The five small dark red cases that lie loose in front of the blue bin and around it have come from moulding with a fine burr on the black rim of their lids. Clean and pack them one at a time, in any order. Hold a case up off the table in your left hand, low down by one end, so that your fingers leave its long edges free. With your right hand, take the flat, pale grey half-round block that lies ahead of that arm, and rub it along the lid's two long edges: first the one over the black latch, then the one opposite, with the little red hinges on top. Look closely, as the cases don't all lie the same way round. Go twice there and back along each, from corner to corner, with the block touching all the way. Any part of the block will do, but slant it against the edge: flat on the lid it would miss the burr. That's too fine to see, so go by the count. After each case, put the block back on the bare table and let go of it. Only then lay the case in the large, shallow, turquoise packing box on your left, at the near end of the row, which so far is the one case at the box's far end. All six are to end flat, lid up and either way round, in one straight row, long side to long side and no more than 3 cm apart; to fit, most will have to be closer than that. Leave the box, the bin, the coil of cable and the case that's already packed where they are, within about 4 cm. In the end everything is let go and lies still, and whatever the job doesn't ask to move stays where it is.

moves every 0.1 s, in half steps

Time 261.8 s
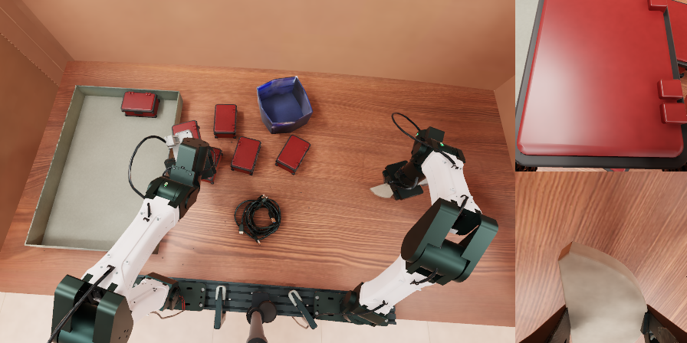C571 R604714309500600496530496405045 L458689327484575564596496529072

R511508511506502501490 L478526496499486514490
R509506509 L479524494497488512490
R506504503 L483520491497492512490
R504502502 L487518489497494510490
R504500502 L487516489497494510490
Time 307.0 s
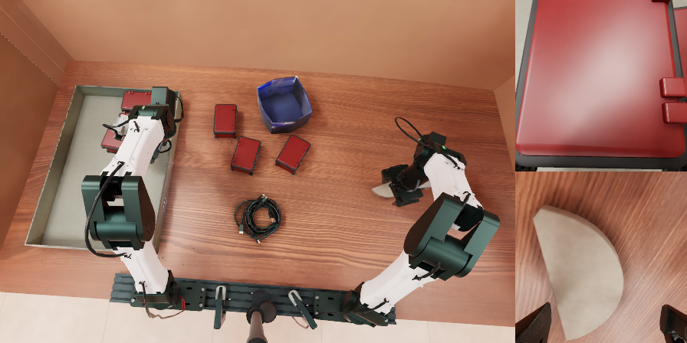C571 R606718308495600494529496404069 L415699339441580507517504598072

R506458520505500514500 L473506514506482501490
R504464518505498514500 L479504512504488502490
R504470518505498514500 L479504510502490502490
R499474516505496514500 L481504512502490502490
R499474516505496514500 L481506510502492502490
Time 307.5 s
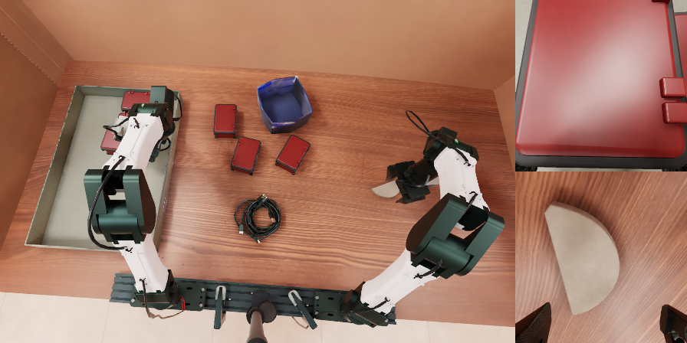C571 R606713308488599492528496404069 L414702340441581504512503599072

R501476514505496514500 L483508508502494502490
R501480516507498511500 L484504505
R501486516507498509500 L486504503
R499488514507496505500 L486504503
R499490514507496505500 L486504501
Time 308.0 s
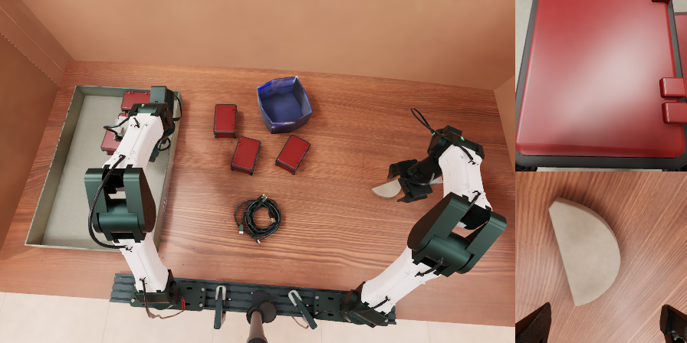C571 R606712309484598492528497404069 L414702340441581504511503599072

R499490512506496503500 L486502501
R499490512506498503500 L486502501
R501492510506498503500 L488502501
R501494506 L492498503
R500496502 L494494505
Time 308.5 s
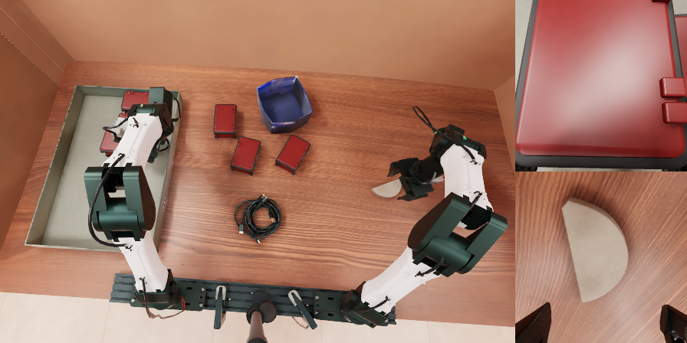C571 R606710310482598494529500404069 L412704340441580503509504599072

L497492506
L498494504
hold
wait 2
L500508500
L500516500
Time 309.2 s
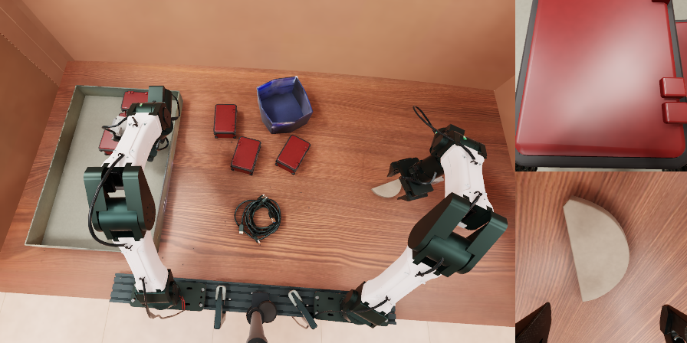C571 R606710310482598495529500404069 L412703340440580503509503600072

L500538502
L498558500
L499574494
L499584486490498501490
L499572488492498501490
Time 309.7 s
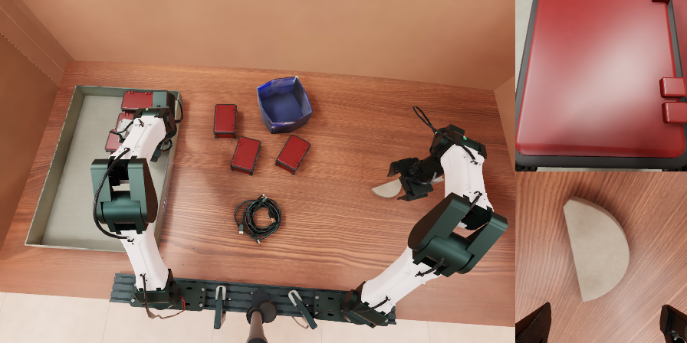C571 R606710310482598495529500404069 L411713344440580505509500600072

L499556490492498501490
L501538490494498501490
L501526492
L501516494
L501510494
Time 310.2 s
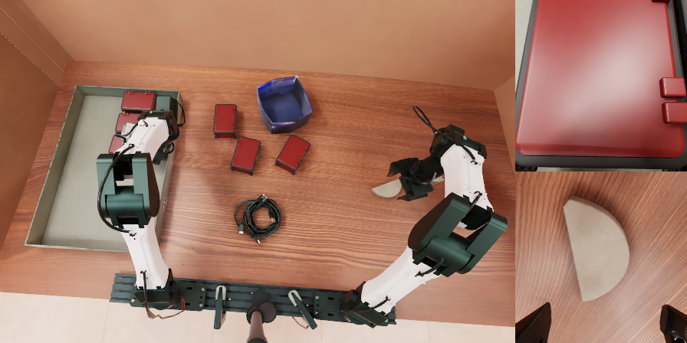C571 R606710310482598495529500404069 L411718344440580503508502600072

L501510494
L501510494
L501510494
L501510492
L501510492
L503508492
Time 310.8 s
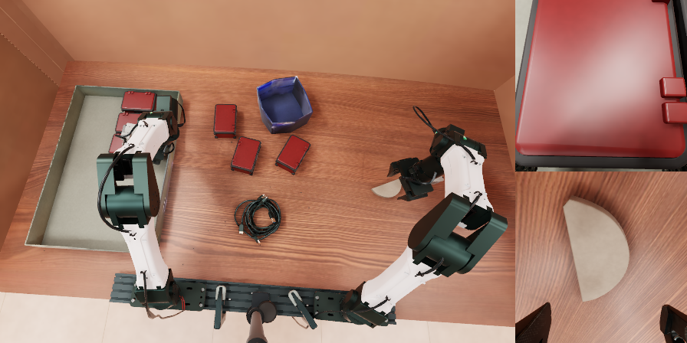C571 R606710310482598495529500404069 L411718344439579503508502600072

L503508492
L503508492
L503508494
L503506494498502496514
L503506494498502496512
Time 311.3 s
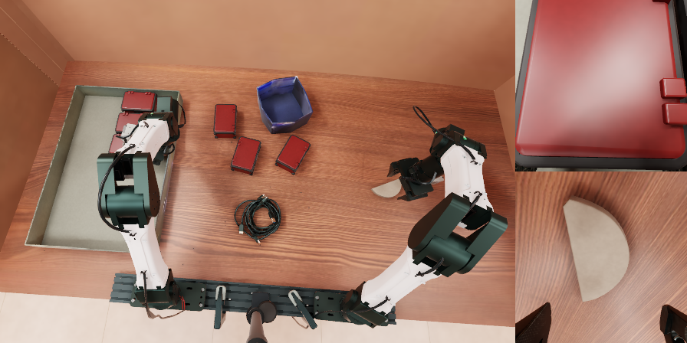C571 R606710310482598495529500404069 L411719343439579503508503600078

L504504496498500496511
L503494506
L501494510
L501492510
L500470518508500499500
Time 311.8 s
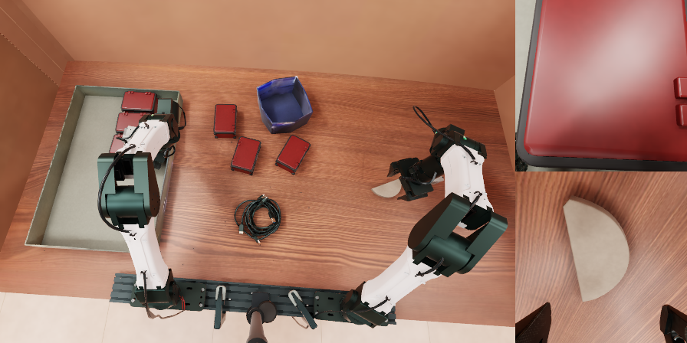C571 R606710310482598495529500404069 L412720342440580502508504600083

L498450526512500501500
L500426524512500501500
L500408518510500501500
L511388515512502501500
L522370518516504501500
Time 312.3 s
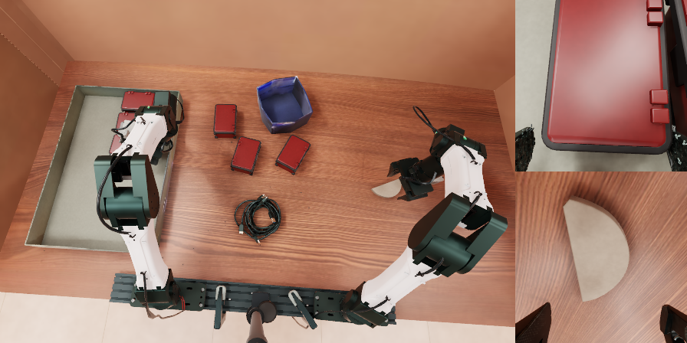C571 R606710310482598495529500404069 L412711342440580500508506599083

L543378514518516500500
L559396509518524500500
L578426497512538501500
L583456481504548502500
L580480473500554502506
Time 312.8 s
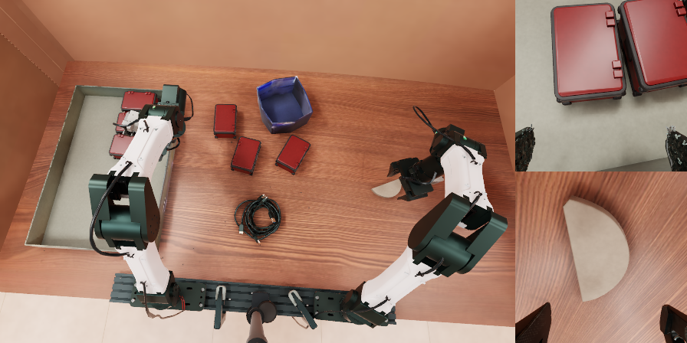C571 R606710310482598495529500404069 L423698343442580517525498597085

L580488469496558504506
L579488467494560505505
L579488467492560505500
L577490467494560505500
L578492469494560505500
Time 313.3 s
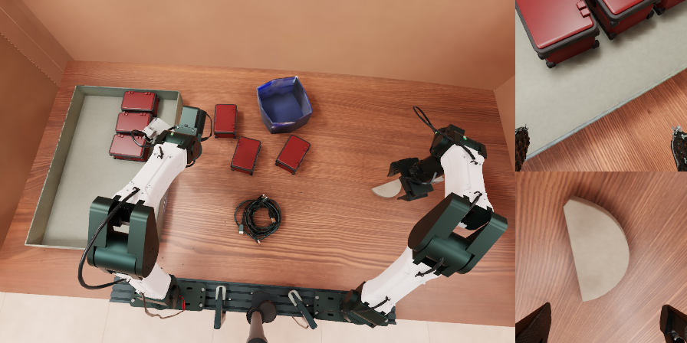C571 R606710310482598495529500404069 L438699337450580535558500582090

L580488469496562504500
L582484471498562504500
L582482471498562504500
L582482473500562502500
L582484473500560502500
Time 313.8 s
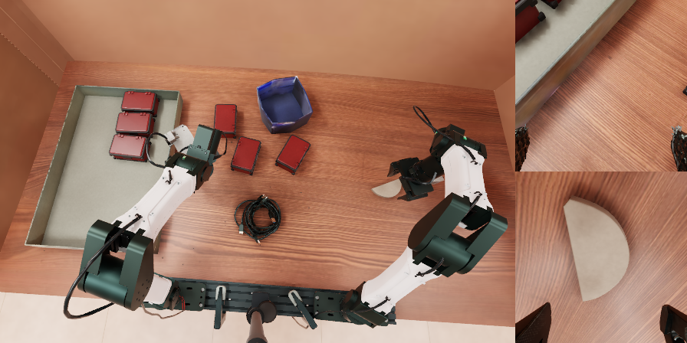C571 R606710310482598495529500404069 L454699333466579550583501555090

L582484471500562502500
L584486470500562502500
L584486470502562502500
L586486468502562502500
L584486468502562502500
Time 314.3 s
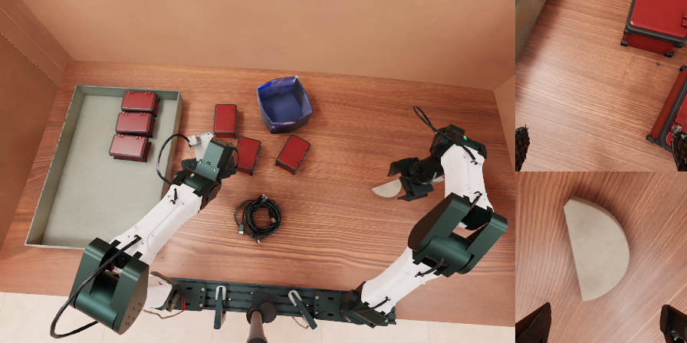C571 R606710310482598495529500404069 L470698328486579559598501522090

L586486468502562502500
L586486468502562502500
L582494471502560502500
L572500474504552502500
L552500477504540500500
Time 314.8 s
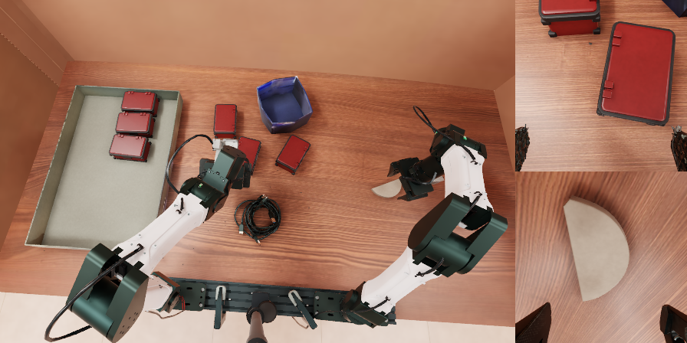C571 R606710310482598495529500404069 L485698325505579561599502489090

L539508484502530500500
L529514491502522500500
L526518494502518500500
L521526490498516502500
L517524488498514502500
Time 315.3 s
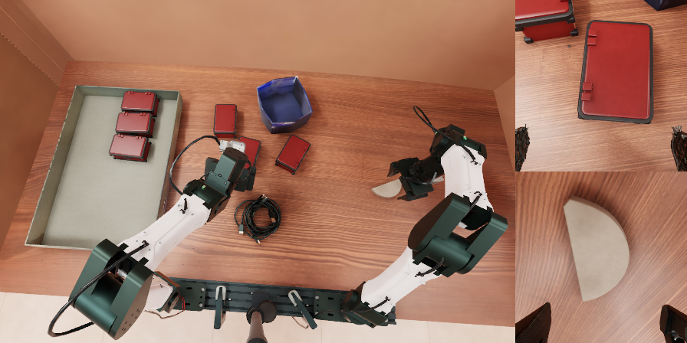C571 R606710310482598495529500404069 L488700325511578561598502481090

L517522490498512502500
L515522491498510502500
L513524493498508500500
L511518491500508500500
L509514489500508500500
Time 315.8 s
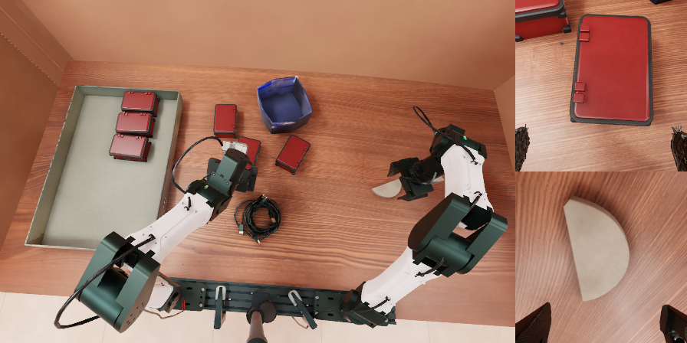C571 R606710310482598495529500404070 L489703325512578561598502479090

L507508489500508500500
L509506491500506500500
L509506491500506500500
L507506491
L507506491
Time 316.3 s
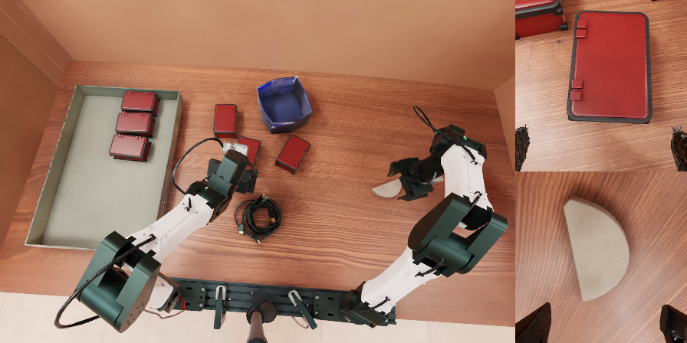C571 R606710310482598495529500404070 L490704325513578561597502477090

L505502493
L504498498
hold
hold
hold
R502506502500498500500 L502504502
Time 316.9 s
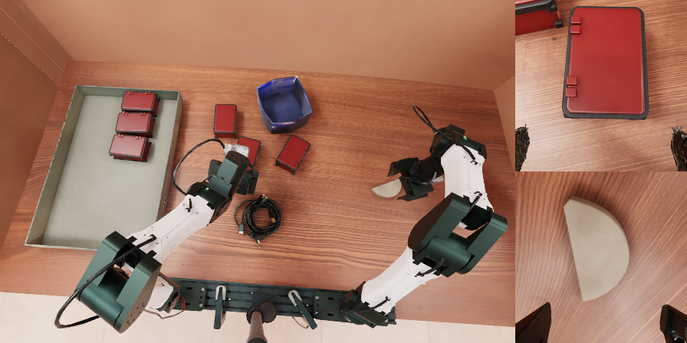C571 R606710310482598495529500404070 L490704324514578561597502476090

R502512502 L503512506
R504526504500492500500 L505532512
R504542502498488500500 L505554514496502502500
R504558502498486500500 L503570514494502505500
R502574496494486503500 L503574514496502504500
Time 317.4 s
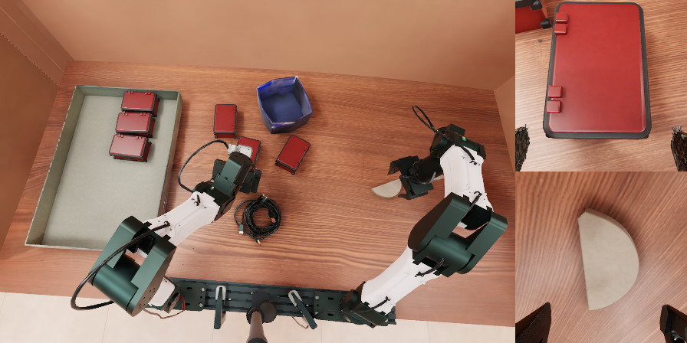C571 R607712312484599499532504405070 L493712328515577562597501474090

R499576490490488505500 L501564512
R497572486488492505500 L497554506
R495556486490494505500 L496536504
R497548486492496503500 L496522502
R497542486492496503500 L494514503
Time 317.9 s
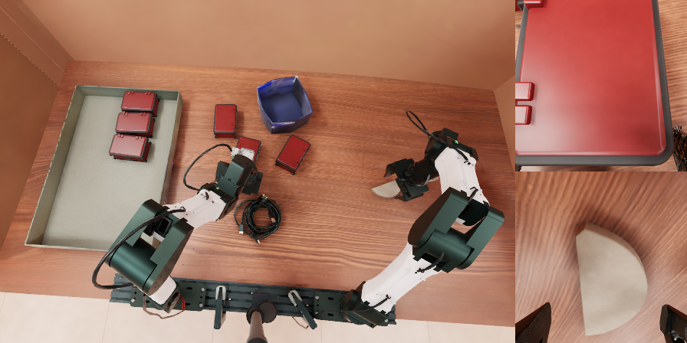C571 R607718312483599498535504406070 L494719329515578561596502474090

R495538486490496503500 L494510503
R497534488490496503500 L494510501
R497534488490496503500 L496508500
R497534488490496503500 L496508500
R497534488490498503500 L496506500
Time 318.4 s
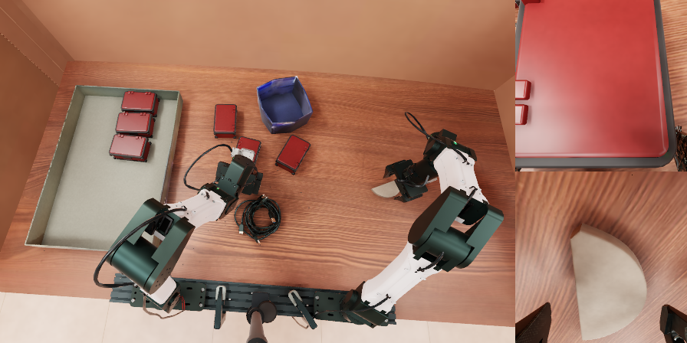C571 R607720312483598496536502407070 L494720329515578561596502473090

R497528490492498503500 L496504500
R497516494
R500506498
R500504498
hold
hold
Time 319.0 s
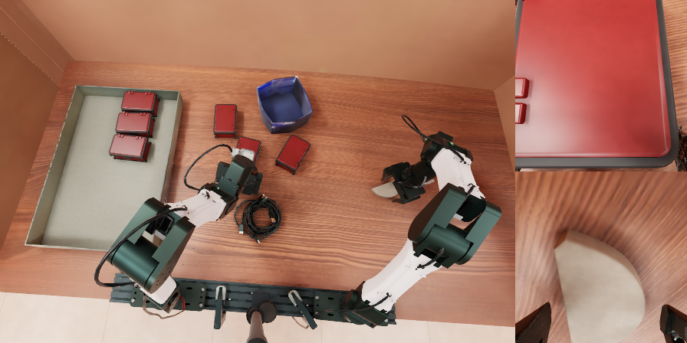C571 R607722311482598493537500407070 L494721329515578561596503473090

R498502500500500500460 L498500502500498500460
R500500500500500500460 L498500502500498500460
R500500500500500500460 L498500502500498500460
R500500500500500500460 L498500502500500498460
R500498500500500500460 L498500500500500498460
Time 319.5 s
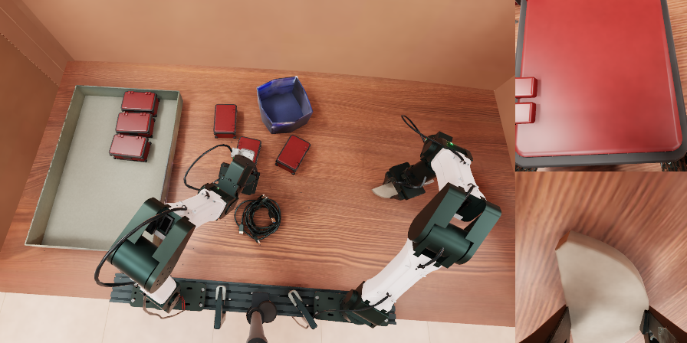C571 R607723311482598493537500407045 L494721329515578561596502474072

R498500500500500500460 L498500500
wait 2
R498490500 L500490500
R498480500 L500480500
R496454500 L500456498
R494430503 L500430498500500498490
R479404510512500495490 L508410495499506490490
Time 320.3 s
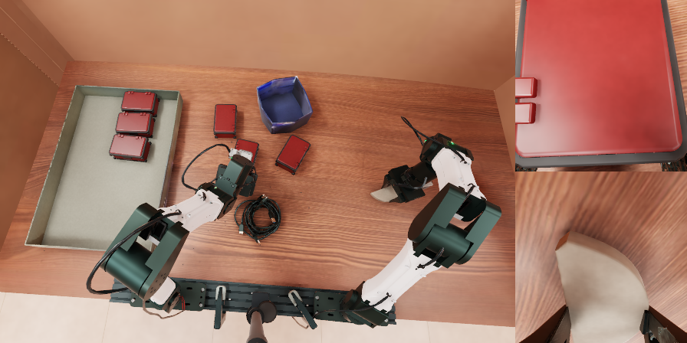C571 R605720307479597487537496407045 L491719325512582556596503473072

R466386523523500488490 L516398499502510482490
R442388523527498488490 L524402498504514474490
R422408509523498490490 L528414494503518470490
R416434499518502494490 L529430485499522470490
R416444499518504494490 L526444476498524472490
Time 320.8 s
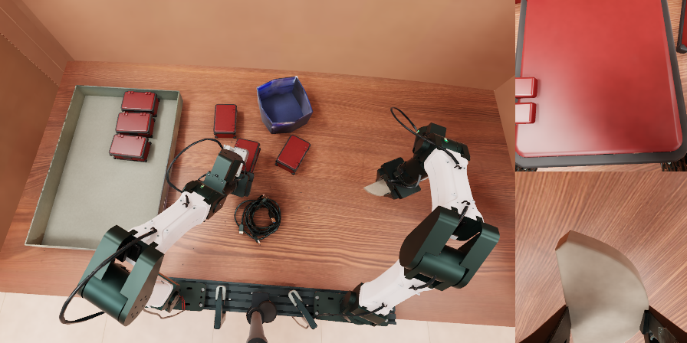C571 R593706308486599497541504409045 L492709322527582550594489468072

R416444501520504494490 L523454468496526472490
R416440501520504494490 L521460462494526472490
R440450501516506497490 L517468468494520478490
R442454501516508497490 L519468468496522478490
R436454500518506496490 L519466464494522476490
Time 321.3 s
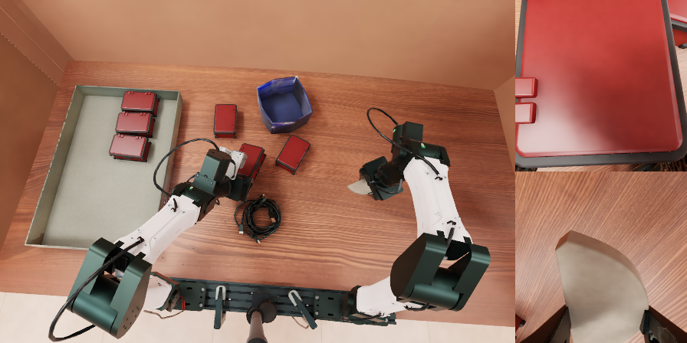C571 R579699307488599505543509410045 L494706316543581541588474460072

R420446499520504494490 L516464458494526474490
R442452501518506496490 L517466468498522480490
R444454499518508496490 L519464466498522478490
R440456497516508495490 L517466462496524476490
R423448495518504494490 L514464457494524474490
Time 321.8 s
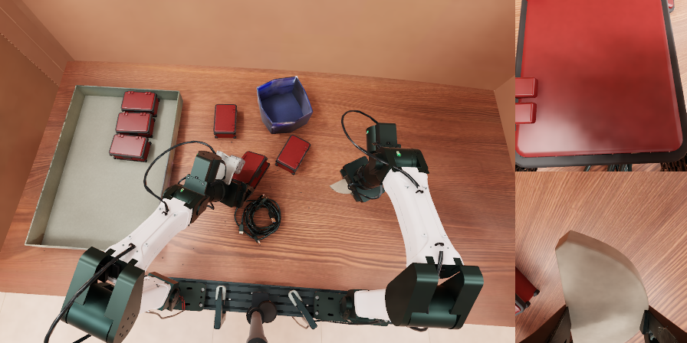C571 R564693307491599512545514412045 L495704309556578530580461454072

R446454499516506497490 L517466468498522478490
R447454497516508497490 L519464466498522476490
R441454495518508494490 L517464462496524474490
R423446495520506494490 L516464454494526472490
R447452497518508496490 L517464466498522478490
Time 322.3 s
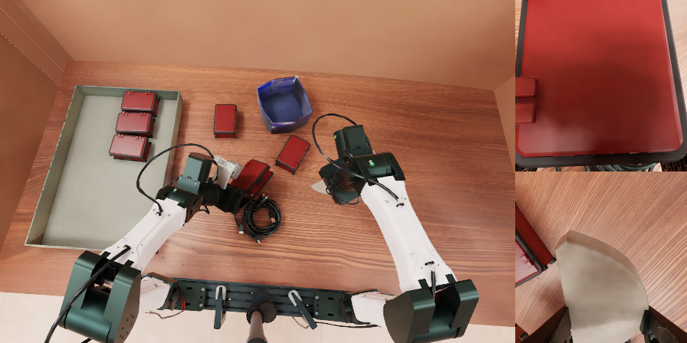C571 R551688305495598518548518414045 L496702303567572518570448451072

R450450500518510498490 L517464468500520478490
R442444503522508498490 L515464471500520478490
R424432503524506498490 L513464467500520476490
R446434507524508500490 L512466473502518480490
R449432509524508500490 L512470479503514484490
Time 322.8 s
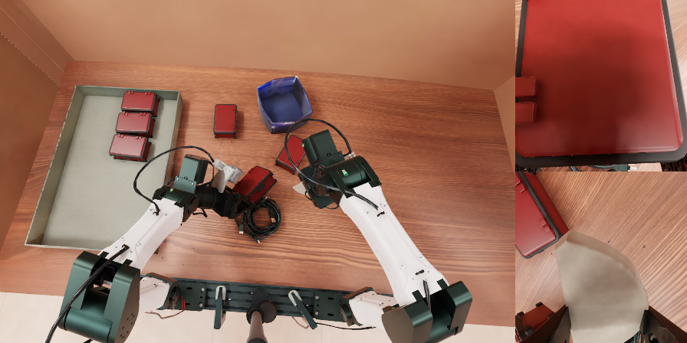C571 R538684304498597523549521416045 L497700298574566509560439448072

R442434505524508498490 L511470483505512486490
R422428505524504500490 L509472483503512488490
R446442507520506500490 L507474485503510490490
R446454505516504501490 L507474491507508491490
R438462502514500499490 L508474497507506491490
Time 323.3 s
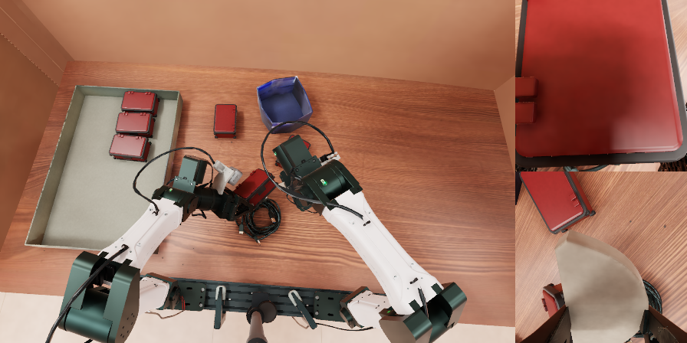C571 R526678303500595531552527419045 L497700296577564505557436448072

R422462499514496501490 L508476497507506491490
R446464503512500503490 L508476497507506493490
R456474502510500503490 L508478497507506493490
R460478500510498503490 L506480497505504493490
R454482498508494503490 L504486498504504496490
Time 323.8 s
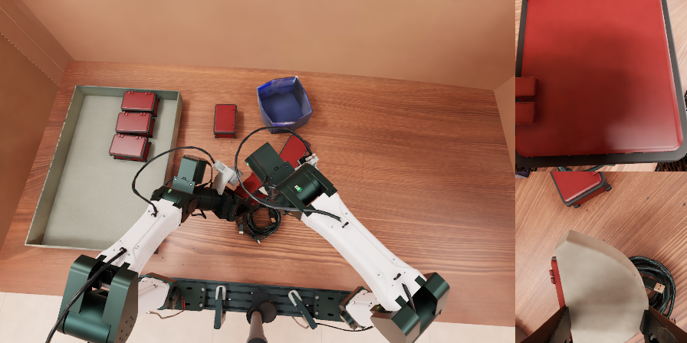C571 R516677301499594533557527423045 L498697296579562505554436445072

R456482500509494505490 L502492500
R466476505510498505490 L502496502
R472478506511498507490 L500496504
R474480506511500507490 L500496504
R476486504509500505490 L500496504
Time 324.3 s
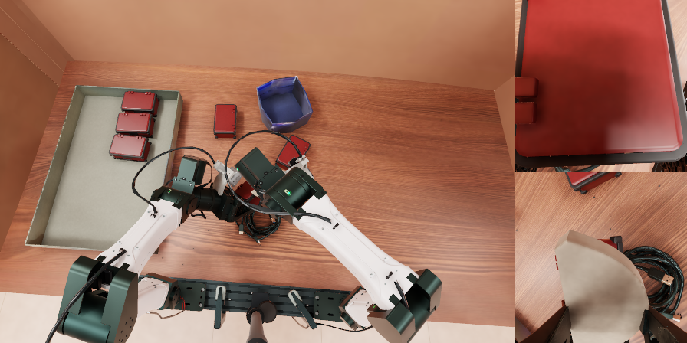C571 R511678300497594534560529425045 L498697295579561504553436445072

R478492500506498503490 L500496504
R482494502506500503490 L501496506
R486496499504500504490 L501496506
R490500497 L500496504
R492500497
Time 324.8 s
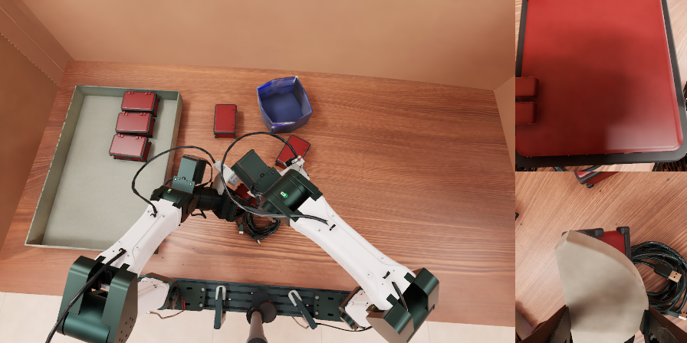C571 R509679300496593535561530427045 L498697295579561505553436444072

R494498497
R494494499
R494494499
R494494499
R494494499
R496494498
R498494500
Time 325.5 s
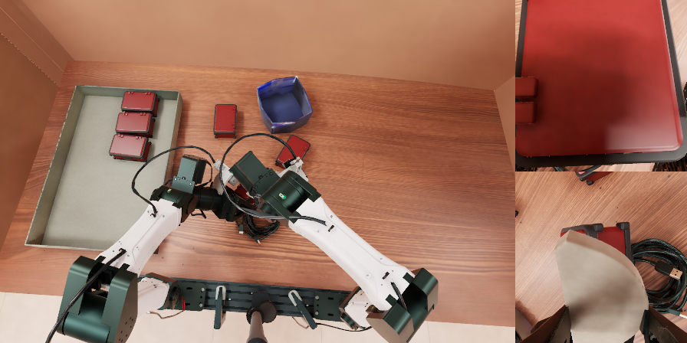C571 R508679300496593535561531427045 L498697295579561505553436444072

R498496502
R500496502
R500496500
R500496500
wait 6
R486516495498492502490 L500498502492494499490
R473536490494484503490 L500498504486488499490
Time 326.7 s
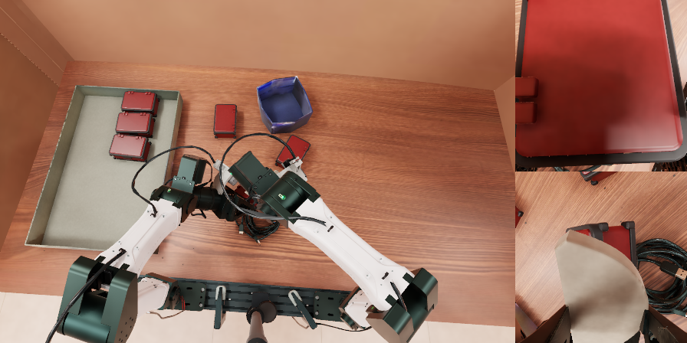C571 R506679300494593537560533427045 L498696296579561505553435446072

R483542491492486501490 L500498504486488499490
R495540494488488499490 L502498502490490499490
R523530514490500499490 L500500502498498500490
R549528530488512499490 L502498500504502500490
R570528542490520497490 L504496500510506499490
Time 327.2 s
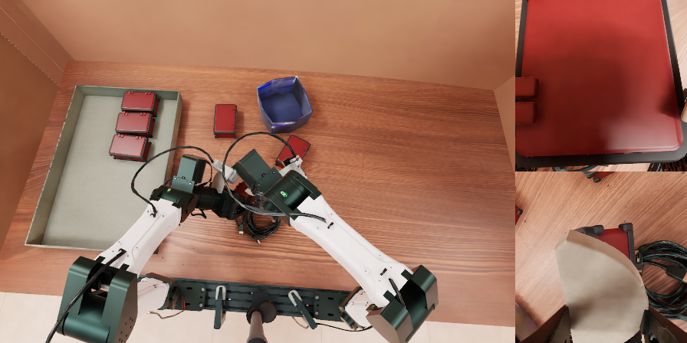C571 R509681303493593537559534426045 L498697296578562506556434450072

R557524535492516497490 L504496500510508499490
R557524529492516497490 L502500500512510499490
R565522532492518497490 L502500500512510501490
R578522539492522497490 L502502498514512501490
R561522529492516497490 L502502498510510501490
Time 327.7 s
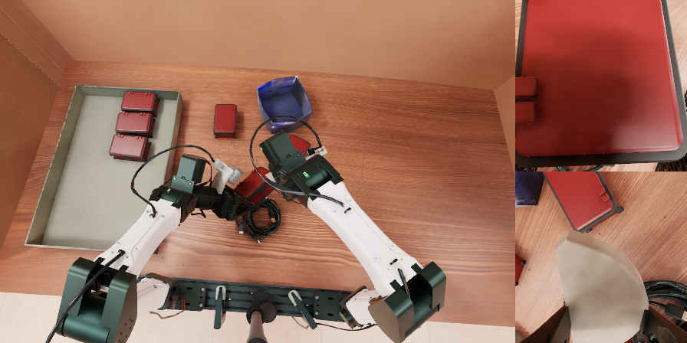C571 R522682312499593537546533418045 L498696296578562506554438444072

R535522513492508497490 L498506498506506503490
R520520504492502499490 L496510498503502506490
R489520489494492499490 L502502500500502500490
R462518475494482499490 L508492501499500492490
R438518459494474499490 L508492501495498492490
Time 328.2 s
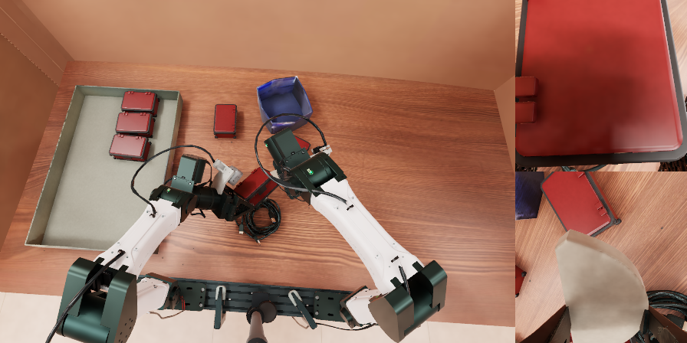C571 R523682312501593538546533418045 L497697296578563506554439443072

R421518447492468499490 L508494499489496493490
R416520441490468501490 L510494497489496491490
R424520438490468501490 L510494497487494493490
R426520436488468501490 L510494497485492493490
R430522436488470501490 L510494497487494493490
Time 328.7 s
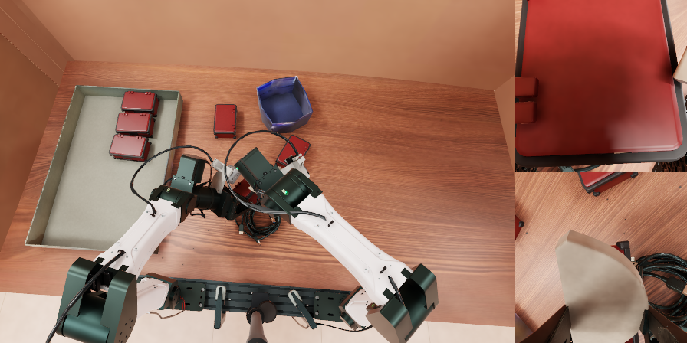C571 R508682303495592539561534428045 L497697296577564507558435450072

R451522450488478501490 L506500495490494495490
R471522464486484501490 L504504496492496499490
R503522492486496501490 L510496495499502494490
R529522513488506499490 L514488497505510490490
R553522531488516499490 L514490495509512491490
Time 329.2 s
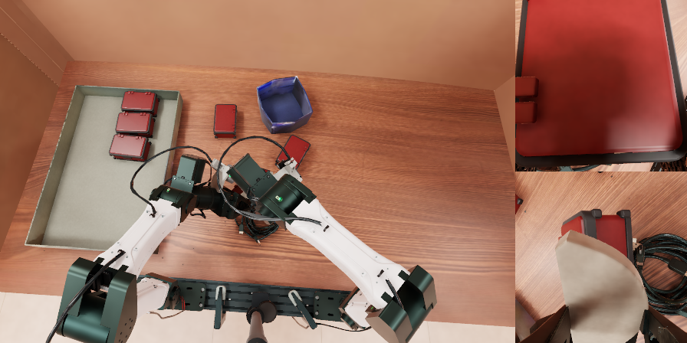C571 R504682300490593536562534429045 L497697297577564507559435452072

R572522544490522497490 L514490495513514491490
R589520554495528492490 L511492493513516491490
R597520556497528490490 L509494491511516493490
R588520542495526492490 L507498491512514497490
R582520537493522493490 L505500493512512499490
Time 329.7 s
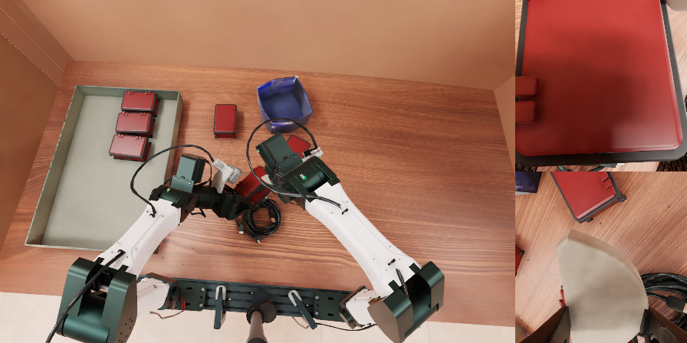C571 R520682311496593536547533419045 L498696297578562507555438444072

R558518523493514493490 L501506494508508501490
R533518509493506495490 L497510492503506506490
R493518489493492495490 L503502494500504498490
R464518475493484495490 L512492497499502490490
R442518461493476495490 L512490501495500490490
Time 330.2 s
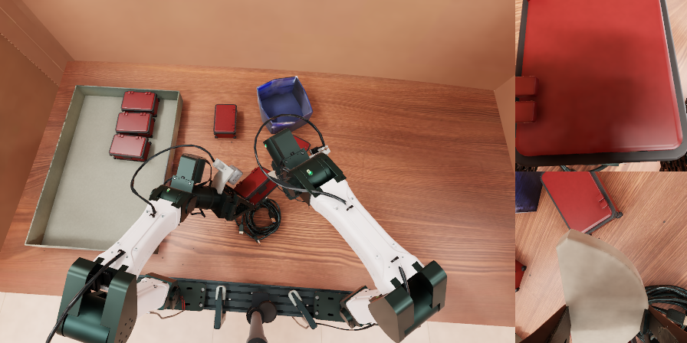C571 R522682312498593537547533418045 L497696297578562507554439442072

R429518450494470497490 L512492495489496491490
R427520446492470497490 L512492495487496491490
R429520442490470499490 L510494495487494491490
R426522436490468499490 L509496493485494493490
R430522436488470499490 L509496493487496493490
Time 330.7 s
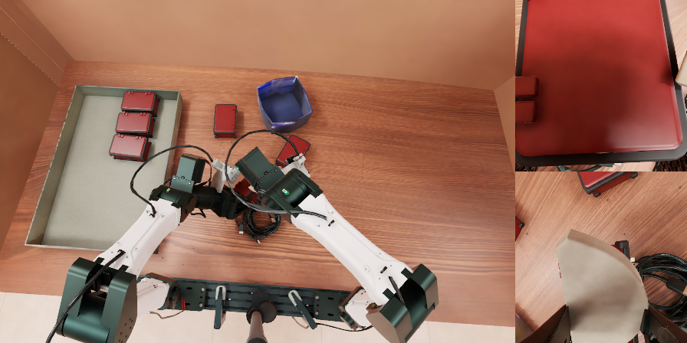C571 R508681303495592539560534428045 L497697297577563507557435450072

R451524450488476499490 L505500493488496497490
R471524466486484501490 L501506494490496501490
R499500486486494499490 L506502495498500500490
R516474499488500499490 L508500495502502502490
R523456508488504501490 L508498495506502501490
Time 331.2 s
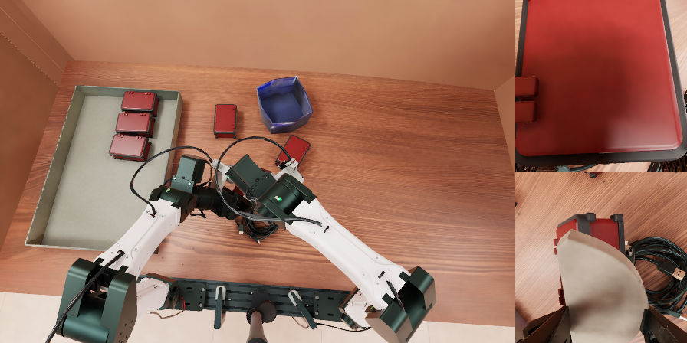C571 R507680299495594535564530429045 L497697296577563507558434452072

R532452525494510505490 L506500497513502509490
R550458540496516504490 L504504498520502516490
R562466543496518502490 L502510496524504524490
R565472534496518504490 L500514498531504531490
R567480526498518504490 L496518498535504537490
